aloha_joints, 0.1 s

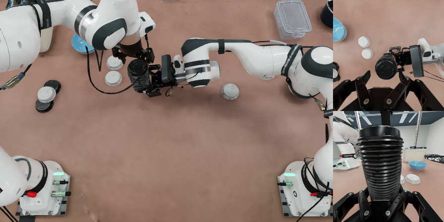R joints -6 95 79 -99 56 186 -151, 409 151 80, -1 97 -26, 100 1 -1, 84. L joints -42 5 -2 -120 0 125 -32, 411 145 229, 1 -1 -100, -20 -98 1, 89. Camera -97 15 1034, 36 1 -93, 0 -100 -1
[-0.726, 0.096, -0.042, -2.088, 0.005, 2.181, -0.564, 1.00, -0.097, 1.657, 1.377, -1.720, 0.982, 3.241, -2.636, 0.95]

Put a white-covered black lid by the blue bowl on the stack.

[-0.712, 0.036, -0.017, -2.122, -0.001, 2.140, -0.518, 1.00, -0.097, 1.657, 1.377, -1.720, 0.982, 3.241, -2.636, 0.82]
